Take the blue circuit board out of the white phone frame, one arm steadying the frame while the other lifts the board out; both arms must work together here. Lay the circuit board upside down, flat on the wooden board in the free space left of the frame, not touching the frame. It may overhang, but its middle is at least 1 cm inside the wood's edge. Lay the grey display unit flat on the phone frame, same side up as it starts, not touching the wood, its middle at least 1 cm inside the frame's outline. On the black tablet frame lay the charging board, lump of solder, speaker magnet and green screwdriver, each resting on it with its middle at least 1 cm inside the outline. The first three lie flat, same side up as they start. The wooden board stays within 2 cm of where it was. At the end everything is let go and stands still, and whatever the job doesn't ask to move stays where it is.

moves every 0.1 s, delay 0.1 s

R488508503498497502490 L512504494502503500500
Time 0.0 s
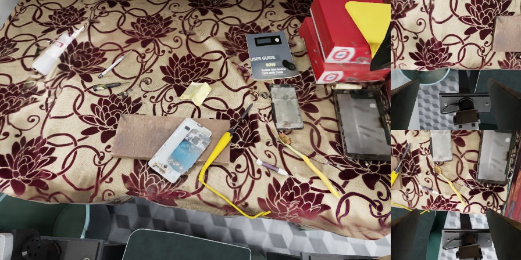C564 R564558303499585553600501499087 L409561308502590544600500494087

R475517507495494505490 L524508488504506500500
R468521509494493507494 L531506484507507500500
R463524510493492508488 L533505483508506499500
R461523509493492509488 L532509486506505499500
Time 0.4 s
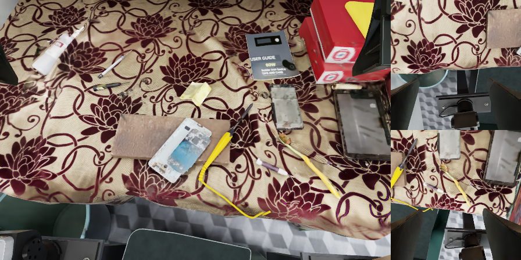C564 R558563304494588548600504505075 L417565305506589545599500486087

R462521508494492509493 L530514488503504499500
R462522508493493509489 L530517490502504499500
R461523508493492509489 L530517491503504499500
R462522508493492509494 L529514491503504499500
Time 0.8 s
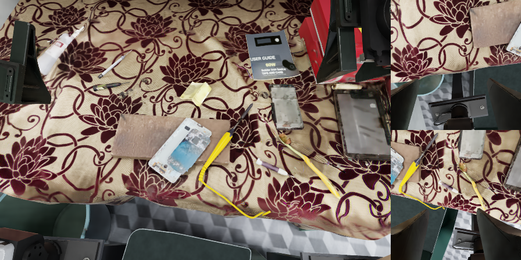C564 R547571307484590541598512512059 L428571301512588546597499476087

R461522508493492509489 L529514490503504499494
R459521509493492510489 L530516491503504498494
R461519508493492509493 L529515491503503498500
R461519508493492509489 L529516491502503499500
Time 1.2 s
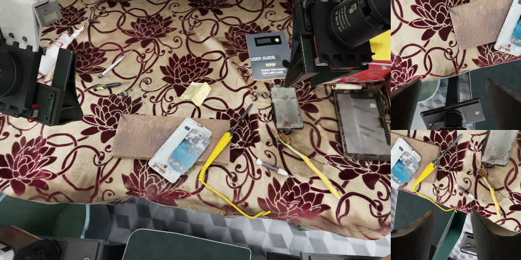C564 R535578310473591532596521519046 L439578298517587546594499467082

R460516510495491510489 L530518492502503499500
R459512511496491511494 L529519493502503500500
R459510511496491511489 L529520493501503500500
R458508512497491511489 L530521494501503500500
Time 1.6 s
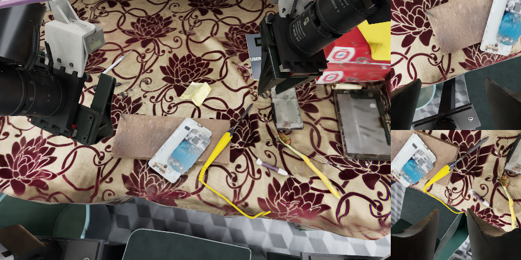C564 R525587312465591521592530525033 L450586295521587544591498459082

R457508513497491512493 L530523494500503501500
R457510512496491512490 L531525493500504501495
R456513511496490511490 L532524493501504501495
R458513510496490511494 L530522493501504501500
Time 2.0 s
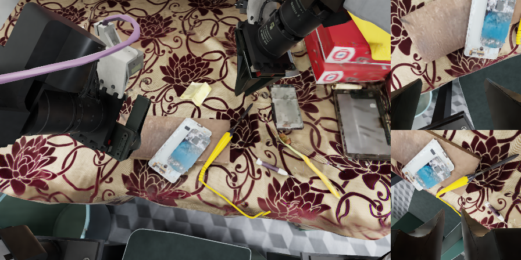C564 R513593316456589512587539529019 L461594293525587542587498451079

R458515509496490511493 L529523493501504501500
R459516509496490511493 L530523494502504500500
R461516508497490510500 L528522494502503500500
R464521506497491509500 L526525497502503501500
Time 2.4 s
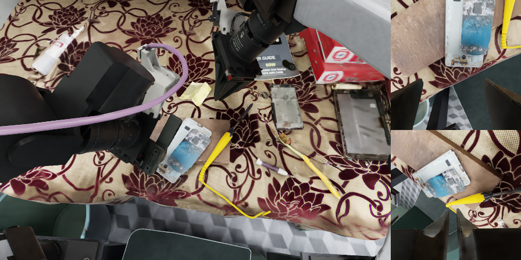C564 R504600318449586503582547531009 L471601291528587541584499445077

R467524504498492508500 L524527501502502501500
R471525503498493507500 L521528502501502501500
R478516501499495505500 L513520501
R482514500499496504491 L509517503
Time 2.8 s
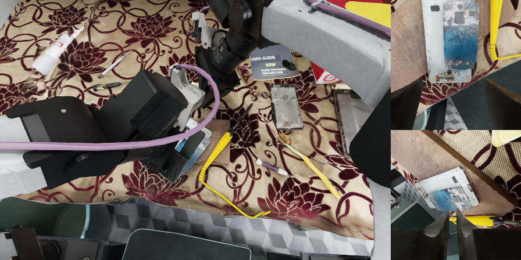C564 R495610319445583495578553534009 L480610290531586540580499441077

R485512501501497504491 L508515506
R487514500500498503500 L507516506
R490517496 L505515505
R492518494497498501500 L504511504
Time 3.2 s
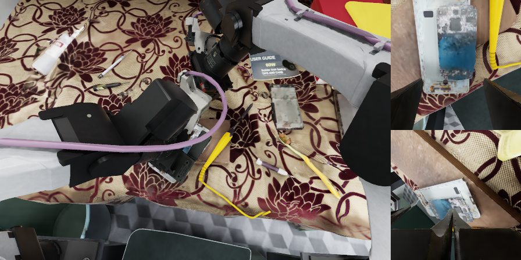C564 R491615320443582495575555536000 L483616291531586540580499440077

R492517495497499500500 L504509504
R492514495 L503508504
R492513496 L503508504
R493514496 L503508504
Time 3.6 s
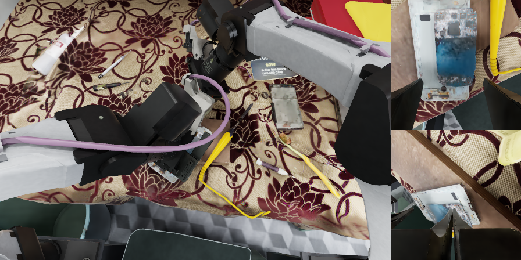C564 R490618319443582494575555536000 L484618292531586540580499440077

R494514496 L503508504
R495512496 L502506503
R496509496 L500504502
R496507497 L500502502
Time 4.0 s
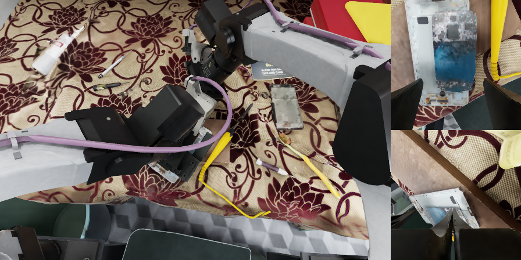C564 R489621319443582494575555536000 L485620293531586540580499440077

R496506497 L500501502
R496505497 L501501503
R496505497 L501501503
R497505497 L500501502
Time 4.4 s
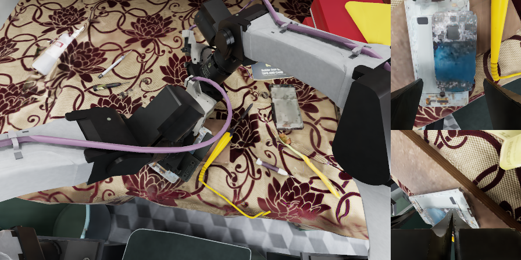C564 R489621318443582493575555536000 L485621293531586540580499440077

R498504498
R498502499
R499499500
hold
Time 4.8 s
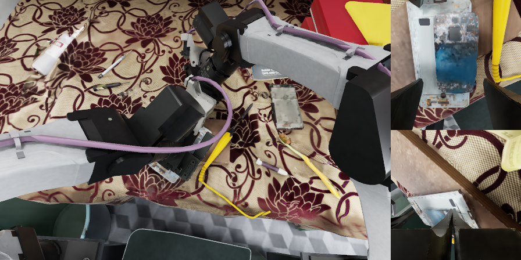C564 R488623318443582492575556535000 L485621293530586541580500441077

hold
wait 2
R499504502 L502505499500501500494
R498507503 L502509499500501500494
R498509503 L501511498
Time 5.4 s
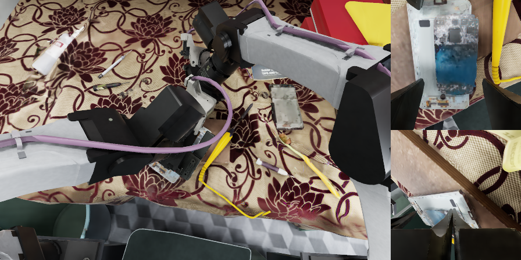C564 R488623318443581492575556535000 L486621294531586541581500441073

R499510502 L501510498
R499509501 L502508498
R499508501 L502507498
R500509500 L501507498
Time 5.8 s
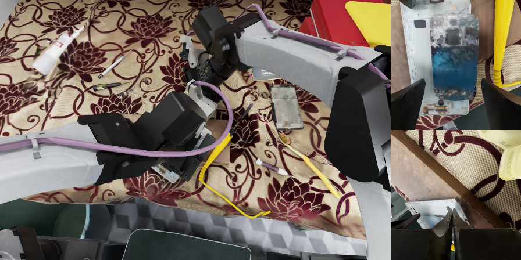C564 R487625319442581493575556536000 L486625294530586541580500441072

R500510499 L501508499
R501509499 L501506499
R501507498 L500504498
R501505499 L500503498
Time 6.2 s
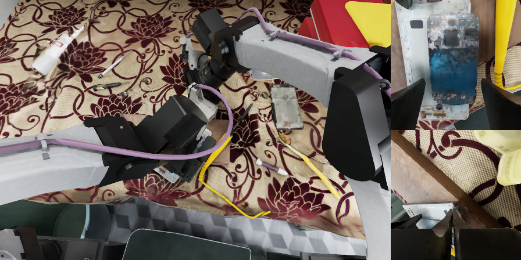C564 R487627319442581493574556536000 L486626294530586541580500441072

R501505498 L500503498
R502505499 L500503498
R502505499 L500503498
R502505499 L499503498
R501505499 L499502498
R502505499 L499503498
R502505499 L500502498
R501505499 L500502498
R502505499 L499502498499500500460
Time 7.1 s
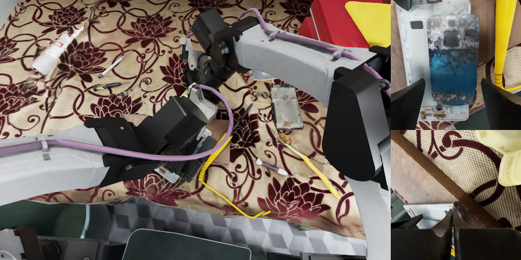C564 R487627319442581493574557536000 L486627294530586542581500441072

R502505499 L500502498499500500460
R502504499 L501502497499500500460
R502505499 L500502497499500500460
R502504499 L500502497499500500460
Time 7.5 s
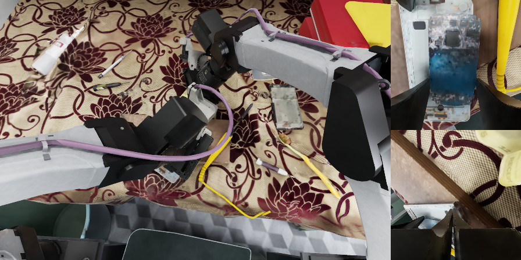C564 R487627319441581493574557536000 L486627294530585543581501441058

R502505499 L500502497
R502504499 L500502497
R502504499 L500502497
R502505499 L500502497
R502504499 L500502497
R502504499 L500502497
R502505499 L500502497
R502505499 L500502497
R502505499 L506488501501500497490
R502504499 L511475504503500494490
R502505499 L512466505503500493490
R502505499 L512458505504500492490
R502504499 L513452507505500491490
R502504499 L515447510507500490490
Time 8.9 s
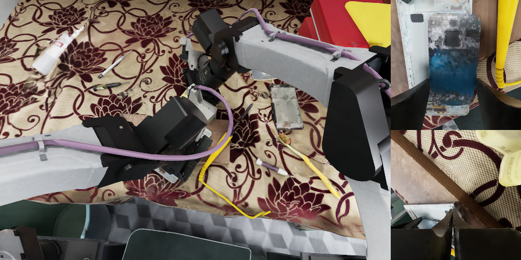C564 R487627319441581492574557535000 L485626292529587540581501441058

R502505499 L515445512507500490490
R502504499 L514446511507500491490
R505487501501501502514 L512443511506499487490
R508469502503502506506 L511439511505498483490
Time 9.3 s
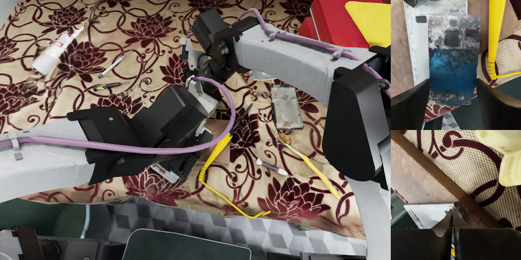C564 R487627319441580492574557535001 L486619292530587540581500441058

R512456505505504510506 L508440511504497479490
R516444510507506512500 L505443513502496476490
R512442514509506512500 L503454513502496481490
R511436517509507516506 L501460513501496480490
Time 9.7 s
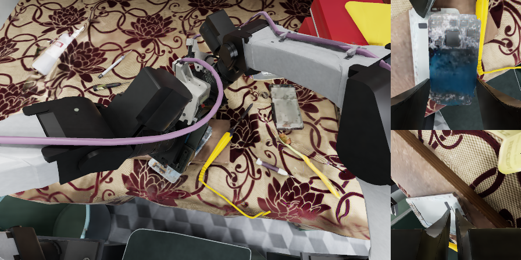C564 R490624318437578493572561533006 L487609293541582540581487443058

R509437516509507518506 L499466512500496479490
R512439515507508520511 L496464515499495476490
R514439516506509521508 L496463515499496475490
R514439515506509521514 L498464515499496474490
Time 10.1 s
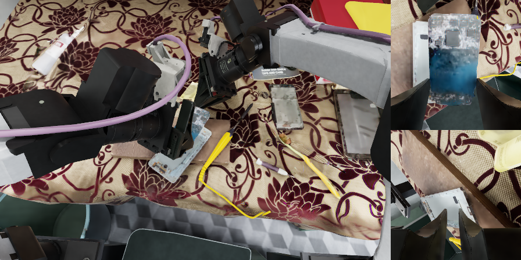C564 R492616323427568503565569531017 L486604297554574541580470448058

R513439514506509521510 L498465514499497474490
R513439512505508521514 L498466513498497474490
R513439511505508521509 L498465513498497474490
R514439511504508521513 L498467512498497474490
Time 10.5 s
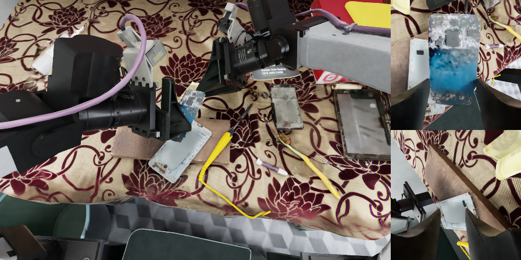C564 R496608329417553514555579528034 L486599303568560543573450454058

R515439510504508520509 L497469512497497475490
R515440509504508520513 L497473513495497476490
R515441508504508520508 L497476514494497477490
R513443505503507520512 L497479514494497477490
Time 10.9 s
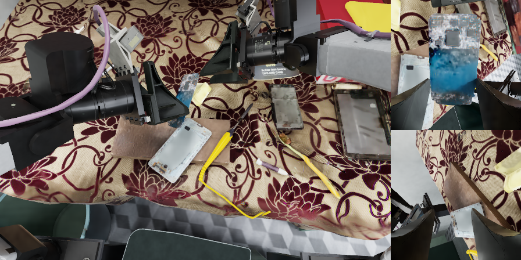C564 R499599334410536524542587528050 L485594308578542545560431460058

R511444503502507519508 L496483514492497477490
R508446500501508519512 L496481514493497477490
R506447499501508519507 L496478514493496477490
R503449497501508519511 L496478513493496477490
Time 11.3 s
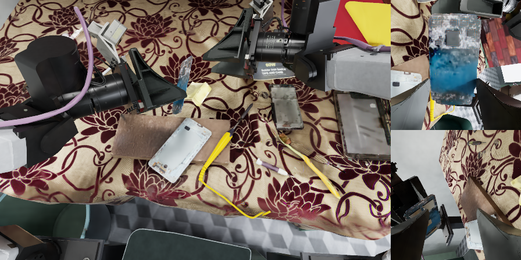C564 R500591336407517532527592529064 L485591314585524547543417465058

R500453497500509519508 L496479513493495477490
R495462497498510517512 L498483513492495477490
R492469499497511516508 L499486512492495479490
R491474500497509513505 L498489511493496484490
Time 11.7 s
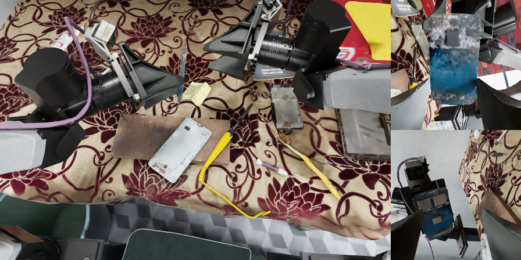C564 R500585335408501538513595528078 L486587317587505550523408469058

R493477502498508510507 L498489510494495487490
R496481504499508508507 L499488509497495489490
R496483503500508508500 L500488510499494490490
R495484503501507507500 L501490511499494491490
